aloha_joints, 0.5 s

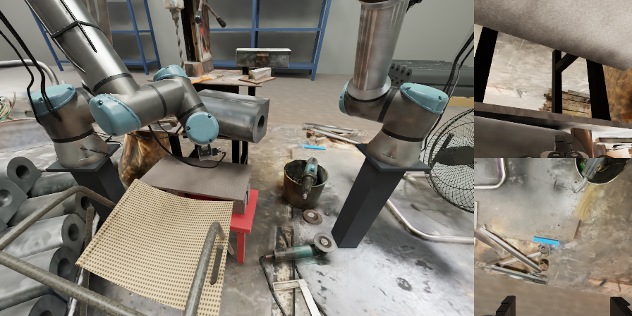R joints 46 -126 110 -96 -71 -41, 379 -607 416, 48 0 -88, 0 100 0, 88. L joints -32 -68 120 -89 -52 -156, 96 143 44, 86 21 -47, -24 97 -1, 1. Camera -560 -1 379, 82 0 -57, 0 -100 0
[-0.567, -1.183, 2.101, -1.551, -0.915, -2.722, 0.01, 0.798, -2.197, 1.925, -1.673, -1.233, -0.712, 1.00]

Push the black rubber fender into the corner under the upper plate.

[-0.511, -1.171, 2.085, -1.571, -0.880, -2.686, 0.00, 0.798, -2.197, 1.925, -1.673, -1.233, -0.712, 1.00]
